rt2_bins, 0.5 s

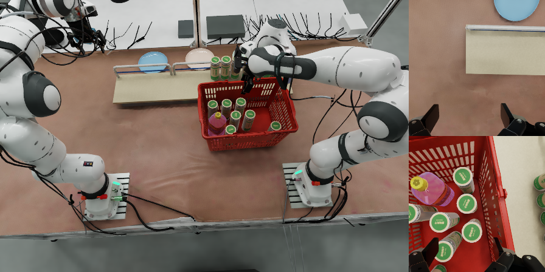R 389 -199 281, 0 22 -98, 99 -15 -4, 81. L 549 496 398, -9 0 -100, 1 -100 0, 89. Camera -293 11 1165, 44 -1 -90, -6 -100 -2

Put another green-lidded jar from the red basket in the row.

0 92 112 98 132 126 138 25 128 128 128 128 128 128 0
